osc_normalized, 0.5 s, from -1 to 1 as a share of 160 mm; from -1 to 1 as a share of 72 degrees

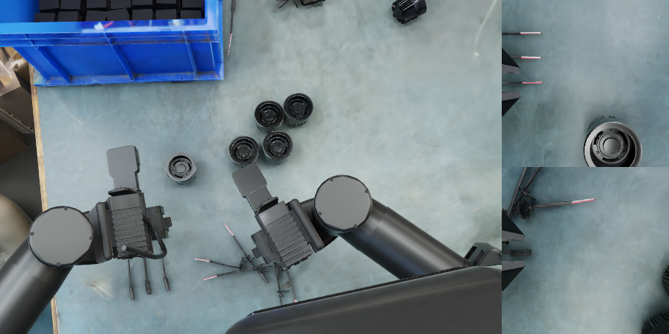R 228 -13 52, 0 0 -100, 30 -95 0, 21. L 301 207 63, 9 0 -100, 1 -100 0, 19. Camera 164 47 955, 24 -5 -97, -19 -98 0

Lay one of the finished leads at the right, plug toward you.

[-0.016, 0.004, -0.136, 0.002, -0.005, 0.030, 0.63, 0.000, -0.003, 0.001, 0.000, 0.000, 0.000, 0.63]
